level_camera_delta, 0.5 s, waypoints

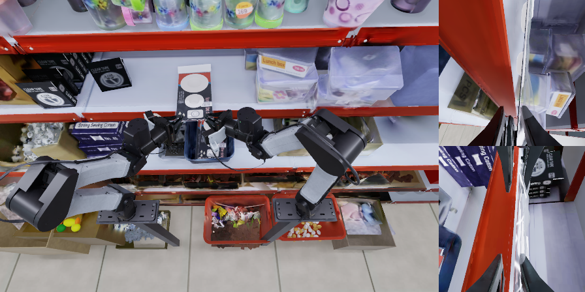R -55 675 494, -82 19 54, -9 -98 20, 16. L -155 675 490, 59 21 78, 5 -97 23, 16. Camera 1024, -2 87 49, 100 2 0

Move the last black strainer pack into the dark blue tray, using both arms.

R502488495503501507488 L501489494504499495487
